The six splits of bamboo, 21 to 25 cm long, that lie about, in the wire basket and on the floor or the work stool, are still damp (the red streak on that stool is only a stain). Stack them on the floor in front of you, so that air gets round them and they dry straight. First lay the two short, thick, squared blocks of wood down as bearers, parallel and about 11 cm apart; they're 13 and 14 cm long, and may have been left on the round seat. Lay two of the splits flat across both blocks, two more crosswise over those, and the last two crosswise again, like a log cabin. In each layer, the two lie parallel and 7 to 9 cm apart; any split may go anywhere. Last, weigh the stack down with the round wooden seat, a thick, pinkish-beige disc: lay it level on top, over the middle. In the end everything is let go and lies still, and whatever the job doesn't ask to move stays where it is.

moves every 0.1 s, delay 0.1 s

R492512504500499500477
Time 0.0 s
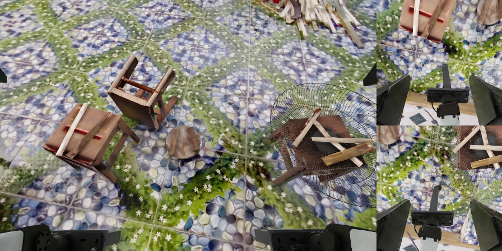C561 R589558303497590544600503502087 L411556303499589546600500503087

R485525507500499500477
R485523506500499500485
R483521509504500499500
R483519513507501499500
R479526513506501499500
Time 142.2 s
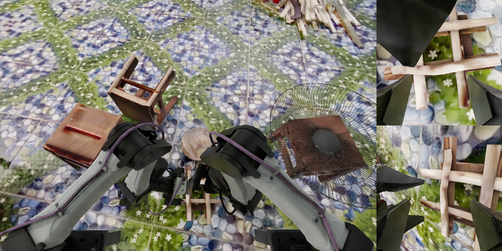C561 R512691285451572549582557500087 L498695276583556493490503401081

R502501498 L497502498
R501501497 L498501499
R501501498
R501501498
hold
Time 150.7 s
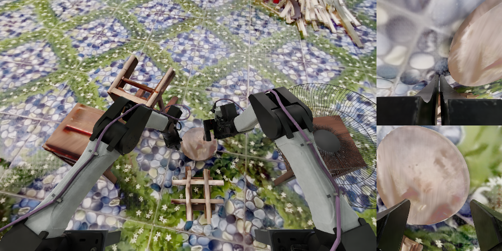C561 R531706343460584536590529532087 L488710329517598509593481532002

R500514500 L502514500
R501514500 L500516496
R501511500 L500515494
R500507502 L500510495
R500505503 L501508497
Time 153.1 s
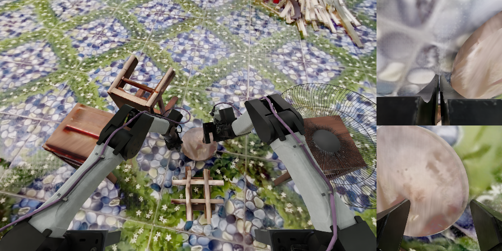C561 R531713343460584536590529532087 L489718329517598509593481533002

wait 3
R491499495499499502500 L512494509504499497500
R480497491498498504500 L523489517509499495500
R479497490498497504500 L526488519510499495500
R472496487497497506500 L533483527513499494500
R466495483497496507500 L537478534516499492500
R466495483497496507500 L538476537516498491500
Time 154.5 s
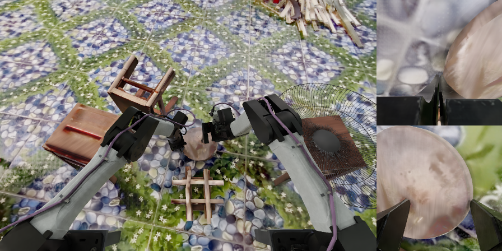C561 R529713343461584537591529528087 L492718329513598513594483531001

R470493477480507503500 L530472556525517491505
R469492476480510505500 L529473556526519490505
R467491477481511506500 L528473558526521489505
R466490478483512507500 L526474557526521488505
R464489478483513508500 L525475556526522487505
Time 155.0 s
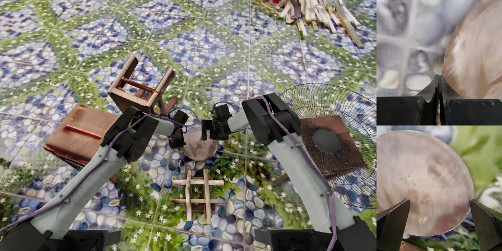C561 R529713343469589532595529511087 L491718332513598517598484512001

R463488479484513509500 L526477551524523486505
R461487480484514510500 L527479543522524485505
R460486480485514511500 L528481536521524484505
R458486481486514512500 L528483530520525484505
R457485480486514513500 L529483529520525484505
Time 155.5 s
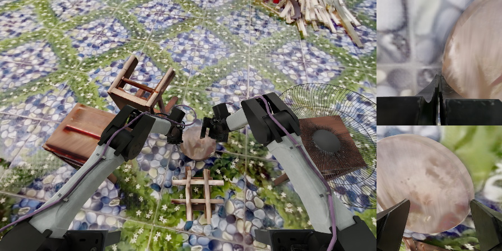C561 R529712343475592531595530488087 L489718338520595525598482489001

R454485478485514515500 L529482529520525484505
R451485475484514516500 L529480531522525483505
R449485471483514518500 L530480532524525482505
R447484470483513519500 L531480528525526480505
R445484466483513521500 L531480524526526479505
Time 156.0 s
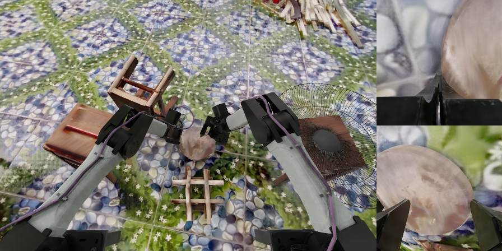C561 R529713343480593530588530464087 L488719341531590530592480466001

R442483469485512522500 L531482520525526478505
R439482471486512524500 L530484519525525479505
R500500500500500500500 L500500500500500500505
R500500500500500500500 L500500500500500500505
R502501499 L503496498498498502505
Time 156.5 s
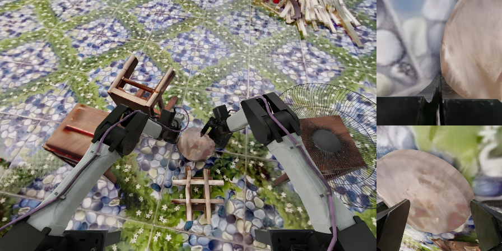C561 R529713341481594528580531449087 L487719343541586532586476455000

R501501498 L504496499499499501505
R500501497 L504496500500500500505
R498501497 L504495501500500500505
R498501497 L504495501500500500505
R498501497 L504495501500500500505
R503498501500500501500 L501488506501499500505
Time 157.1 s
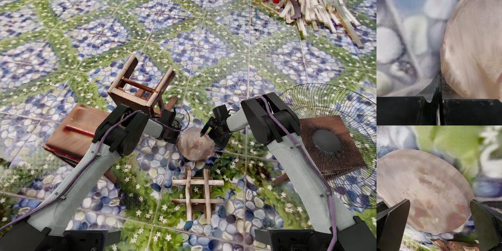C561 R529713341481594528581532450087 L487719343539586532587476457000

R508496506501502501500 L497481511502498499505
R510495510502500501500 L493474510502500498505
R512494512503498501500 L490467510503502498505
R507494510504489500500 L493465512506509495505
R501493510506482499500 L499462519511516491505
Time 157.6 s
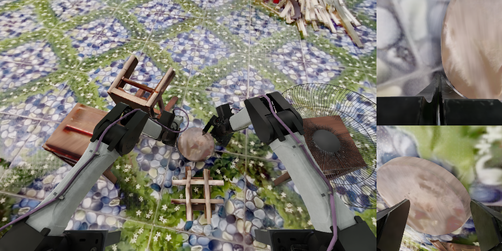C561 R531712343479593530580534451087 L485718338537589527588476458000

R495494511508476498500 L503461523515522488505
R493494513510474498500 L505461524518525486505
R493497513511473498500 L507463522520526485515
R493500509511472497500 L509463521521527484515
R494503508511472497500 L509467522523527483530
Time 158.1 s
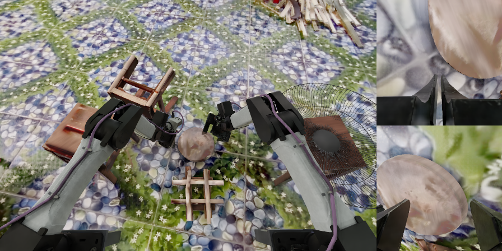C561 R531711347472590532591536478087 L482715334549584521574472439010

R493504508512472497500 L509470522524526483521
R493503509512475497500 L509474524526526482533
R493503509511478498500 L508480521526525482521
R494500508508485499500 L507486518526524482533
R495498508506490500500 L504494511525524483521
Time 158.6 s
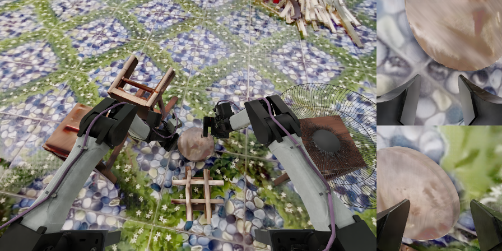C561 R530714348465588533594534509087 L484711336567571520551475417058

R495496507504495500500 L501501505524523483525
R496495507503497500500 L501502505524522483513
R496496506 L502499509524519484508
R497496506 L503494512523517485500
R497496506 L503492512520513488500
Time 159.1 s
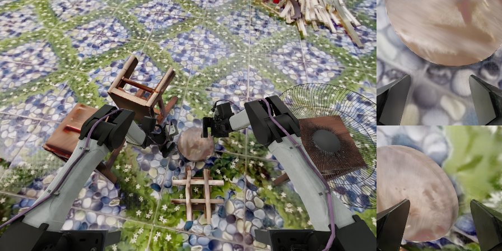C561 R530714349464587534593533515087 L484716335580557515528485405087

R498497503 L502491510516510490500
R499499501 L501491509512507492500
L500490510510505493500
L499490510509503494500
L498490510509503495500
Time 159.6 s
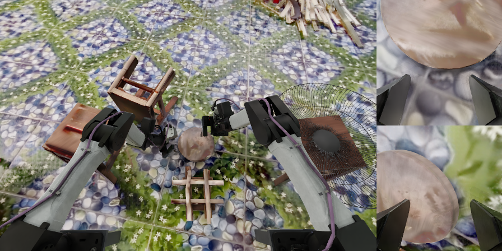C561 R529714350463586535593533516087 L486716335584552513520492402087

L497491510508503495500
L497493508507502496500
L499495505505501497500
R499496499 L501493502503501498500
R500492498 L502492499
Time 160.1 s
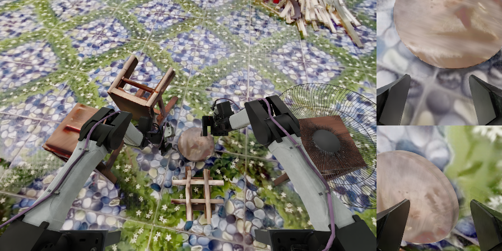C561 R529714350463586535593533516087 L485714338587547516518498402087

R500492498 L501494497
R500492498 L500495497
R499492499 L500494500
R499491500 L501494501
R498490502 L501494501
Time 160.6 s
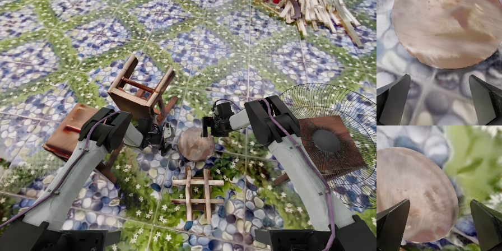C561 R530714349464587534593533516087 L485714337587546515517499402087

R497489506 L501494501
R497489508 L501493503
R497492506 L502492506
R499498501 L502491508
R500503497 L502491508
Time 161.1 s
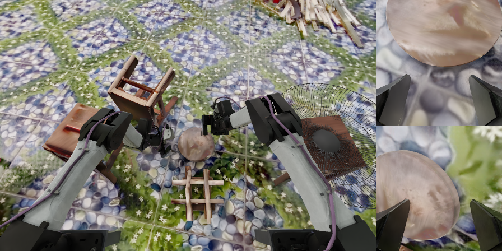C561 R529711351463586536593533516087 L484714336587547514517497402087

R501504496 L502493507
R501504496 L501497504
R501504497
R501504497 L499503498
R501503497 L499503498
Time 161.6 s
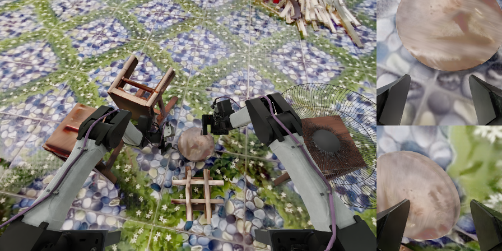C561 R529711350463586535593533517087 L485712338588546515517499402087

R501503497 L499503498
R501503498 L500503498
R500503498 L499503498
R500503498 L499503499
R501503498 L499502499
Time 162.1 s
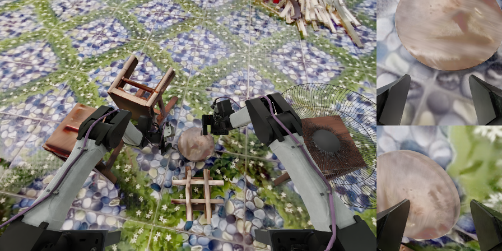C561 R529711350463586535593533516087 L485712338587546515518499402087

R501503498 L499502499
R501502498 L499502500
R501502498 L499502500
R501502498
R501502498
R501502499
R501502498
R501502499
R501502499
R501502499
R500502499
R500502499
R500502499
R500502499
R500502499
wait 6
R498500496499499501500 L502506498499501505500
R498501492498498502500 L504509498498501509500
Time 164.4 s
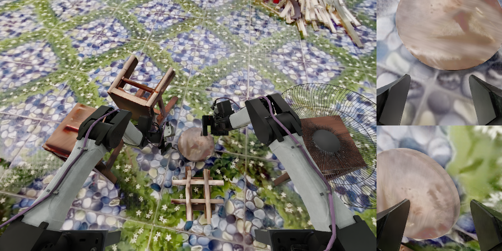C561 R529712350463586535593533516087 L485712338587547515518499402087

R497502491498498502500 L502509498498501509500
R497503488498498503500 L504509497499503509500
R498504486497498503500 L504508497500503509500
R498504484497498503500 L504508499500503510500
R497502488498498503500 L504507498500503509500
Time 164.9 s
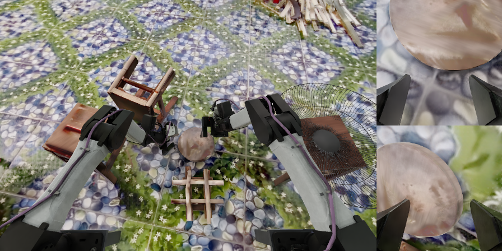C561 R528712347461586532592536517087 L485715338582555513518497402087

R497502489499498503500 L504507498500503509500
R496502490499498503500 L503507498500504509500
R497501493 L501506498501503507500
R497500496 L501504497501503505500
R498500498 L500504495501502503500
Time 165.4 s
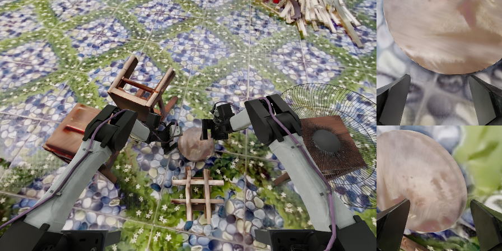C561 R528713344459586529591538517087 L487717339577562511517497401087

R498500498 L500503496501502502500
R498500498 L501502497501503502500
R499500498 L501501497501503501500
L502501497
R499498502 L502500499
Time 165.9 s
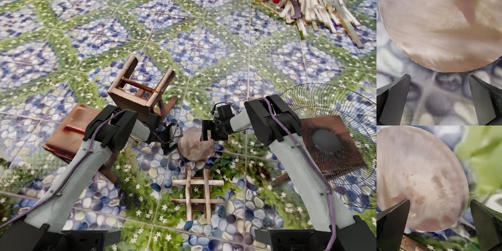C561 R528714343458586528591539517087 L486718338576564511516498401087

R499498503
R499498503
R500498502
R500499501
R500498501
R500498501
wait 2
R500499501
R500499501
R500499502
R500499502
R500499502
R499498502
R500499501
R500499502
hold
R497499500 L504500496500501500500
R495499499500499500500 L509500493500503500500
R492499498500498500500 L512500491500504500500
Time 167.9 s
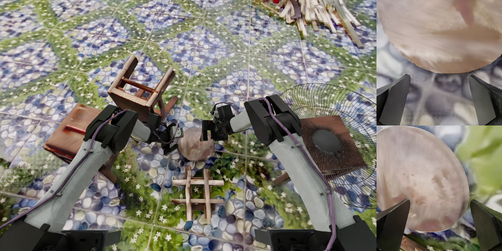C561 R527714343457586529590539518087 L487718338576564510514498401087

R491499497 L513500490500504500500
R493499498 L509500493
R491498498500498501500 L506498497501502499494
R489497497500498502500 L505497500501502498494
R488496497500497503500 L505496501501502498495
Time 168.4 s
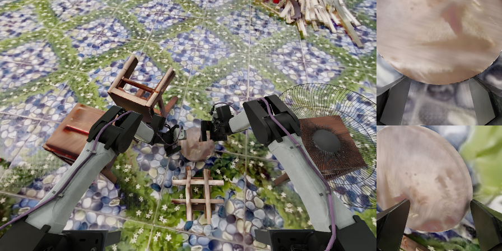C561 R526714342457586528590539519087 L491718335576564507511498401084

R488496497500498503500 L505496501502502498500
R488497497500498503500 L505496501502502498500
R489495499500498502500 L504495503
R491494502501498502500 L503495504502501498500
R492494503501499501500 L503494506
R491494503 L503494506
R491494503 L503494505
R491494503 L503494505
R491494503 L503494505
R491494503 L503494505
R492494503 L503494505
R492494503 L503494505
R492494503 L503494505
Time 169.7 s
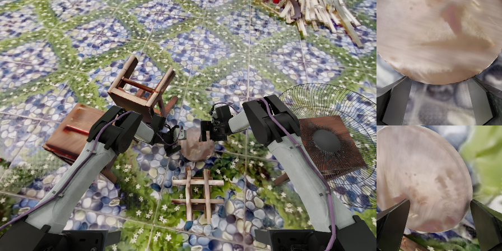C561 R526714342458586529591538519087 L491718335576564507511498401082

R492494503 L503494505
R492493503501499502500 L503494505
R493493503501499503500 L503495505
R492493503501499503500 L503495504
R493494503501499503500 L503495504
R493494503501499503500 L503495504
R493494503501499503500 L503495504
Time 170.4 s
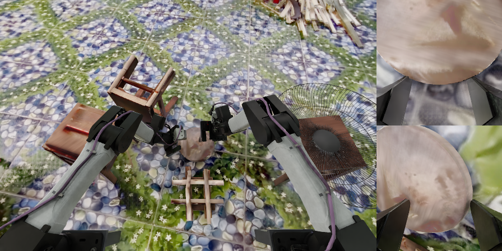C561 R526714342459586529591537519087 L491718335576564507510498401082

R493494503501499503500 L503496504
R494494503 L503496504
R494494503 L503496504
R494495503 L503496503
R495495503 L503496503
R495495503 L504496503
R495495503 L504496503
R487493500500497505500 L513488508504502496500
R478490498499496508500 L523479512507504493500
R473486496499494510500 L529471515509506491500
R468483495499493512500 L534465517511507489500
R465481494499493513500 L539460519512508487500
R465481494499493513500 L539459520512508487500
R466480492498493513500 L538458519512508487500
R466479491498493513500 L538457518512508487500
R467477491498493512500 L537454518512508487500
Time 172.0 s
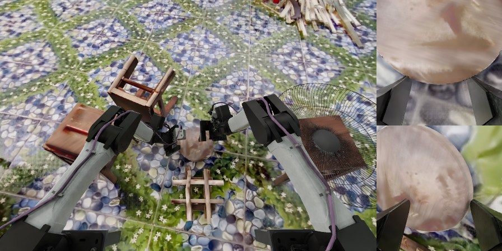C561 R526713342458586529591538520087 L490717335577564507510499401081

R468476491497493512500 L537452518512508488500
R468476491497494512500 L536450518512508488500
R468476490497494512500 L536449518512508488500
R469476488497494512500 L537449516512508488500
R469477487496494512500 L537450516512508488500
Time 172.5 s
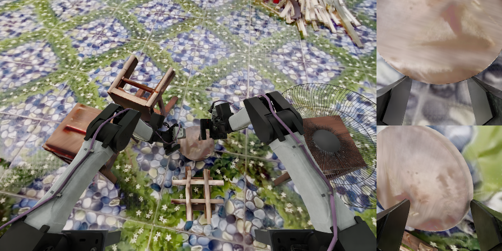C561 R526709343458586529591537520087 L490715336577563507510499401081

R468478487496493512500 L537451516512508488500
R467479487496493512500 L537451516512508487500
R467482486496493512500 L538453516512508487500
R468484486496493512500 L538456516512508488500
R468486486496493512500 L538458516512508488500
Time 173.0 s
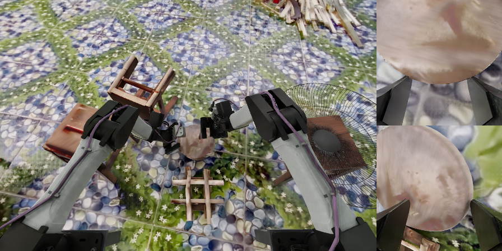C561 R526706343458586529591537520087 L490712336577563507510499401081

R468487486496493512500 L537458516512508488500
R468487486496493512500 L537458515512508488500
R467487486496493512500 L537458515512508488500
R467487486496493512500 L537458515512508488500
R468487486496493512500 L538459515512508488500
R467487486496493512500 L537459515512508488500
R468484485495494512500 L537455516512508488500
R468481484495494512500 L538451517513508488500
R469478484495494511500 L537448517513508488500
R470478483494494511500 L536447517513507488500
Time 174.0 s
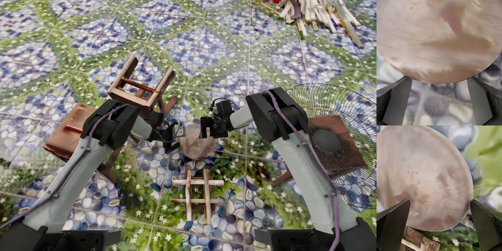C561 R526705343458586529591537520087 L490710336577563507510499401081

R471480482494495511500 L536447517513507488500
R471481480494495510500 L536448517513507488500
R472482480494495510500 L535449518514507489500
R473483481494496509500 L535449519514506489500
R471482480495496510500 L535448516514506489500
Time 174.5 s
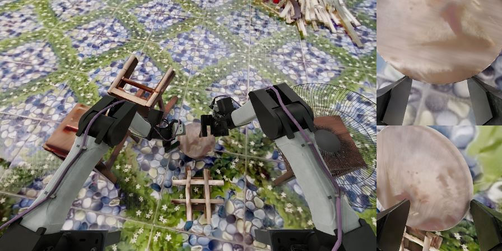C561 R526700343458586529591537520087 L490705336577563507510499400081

R469480480497496511500 L536447513514505489500
R469479480498496511500 L536447510514505489500
R469480481500497511500 L536448509514504489500
R469481476500497511500 L538449505514504489500
R469482472500497511500 L539450500514505489500
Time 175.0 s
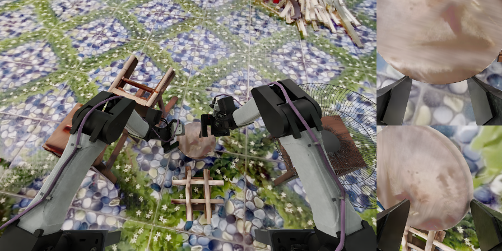C561 R525695340457585530590538521087 L490700333578562508510500400081

R469483468499498512500 L539452496514505489500
R469484469500498512500 L539454496515505489500
R468484470501498513500 L539455497516505489500
R467483472501498513500 L538456498516505489500
R467483475502499514500 L538457500516505488500
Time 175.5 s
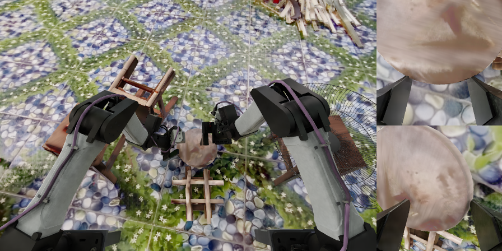C561 R526693328459586530591537520087 L490698322578562506508499400081

R466482477503499514500 L537457501517505488500
R466482479504500515500 L537458501517504488500
R466482480504500515500 L537459500517504488500
R465482482505500516500 L537460501517504488500
R465481484505500517500 L537460502517504487500
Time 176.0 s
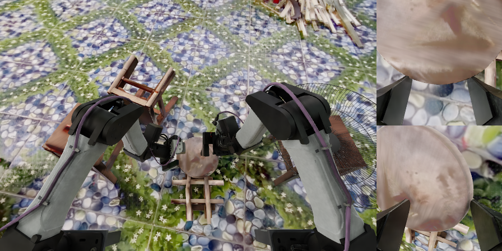C561 R526693316460586531592536517087 L491697311578563504506498400081

R464480486506501517500 L535462501516504487500
R464479488507501517500 L534465500516504487500
R465481488507502517500 L532469497515504488500
R466482487507502518500 L530473495514503488500
R467485486506503518500 L527478491513503489500
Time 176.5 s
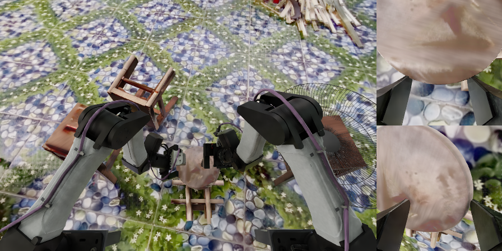C561 R527694303462587532593535514087 L491698299578563501503498400081

R469489485506503518500 L525484488512503489500
R468489486506503518500 L525484489512503489500
R467489487506503519500 L524484489512502489500
R465487489507504520500 L524483489512502489500
R464484493508504521500 L524482491512502488500
